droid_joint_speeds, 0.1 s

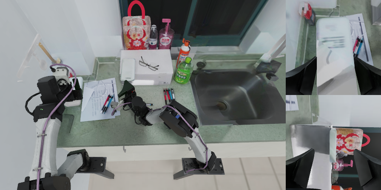R joints 53 131 69 61 15 -90, 420 110 140, 79 61 -2, 1 2 100, 81. L joints 12 58 59 -33 6 4, 307 358 263, 85 7 -52, 8 -100 0, 73. Camera -115 4 920, 52 1 -85, 1 -100 0

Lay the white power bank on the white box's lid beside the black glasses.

[0.22, 0.47, 0.94, -0.55, 1.19, 0.03, 0.44, 0.00, 0.00, 0.00, 0.00, 0.00, 0.00, 0.33]
